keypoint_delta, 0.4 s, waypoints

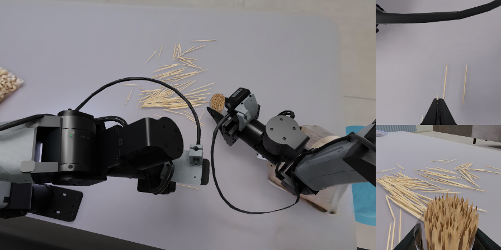R 23 512 248, -69 14 71, 72 0 70, 38. L -59 470 89, 45 89 7, -8 12 -99, 1. Camera 550, -9 93 36, 100 10 0

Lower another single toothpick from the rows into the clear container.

R501500499505505505495505494 L494492539584427544574428534
